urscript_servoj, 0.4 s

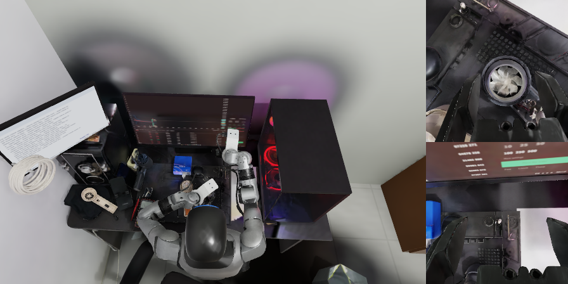R joints -75 -12 -3 40 80 72 -67, 429 -75 196, 60 3 -80, -7 -99 -9, 82. L joints -44 44 -53 -22 -68 56 23, 282 5 71, 50 -48 -72, -78 -62 -12, 58. Camera -151 10 1206, 53 -2 -85, 1 -100 2
servoj([-1.3034, -0.2102, -0.0438, 0.7037, 1.3933, 1.2544, -1.1610]) # right
rq_move(6) # right
servoj([-0.7713, 0.7650, -0.9329, -0.3917, -1.1911, 0.9782, 0.4065]) # left
rq_move(80) # left

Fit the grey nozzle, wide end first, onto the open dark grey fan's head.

rq_move(1) # right
servoj([-0.7810, 0.7883, -0.8917, -0.4450, -1.2745, 1.0270, 0.4636]) # left
rq_move(75) # left
